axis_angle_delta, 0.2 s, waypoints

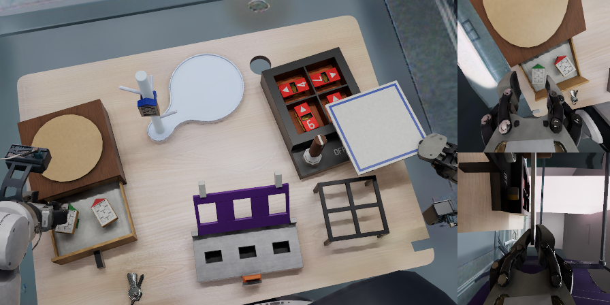R 374 -401 106, 73 68 -6, 4 5 100, 6. L 398 322 113, 38 -11 -92, -31 -95 -1, 51. Camera 128 39 1029, 32 -7 -95, -21 -98 0

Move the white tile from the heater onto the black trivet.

right position: -5.3 0.4 0.3; rotation: 0.32 0.91 -0.28 0.9; gripper: 0.0
left position: -1.4 -0.6 -1.7; rotation: 0.26 0.96 -0.07 7.6; gripper: 5.0
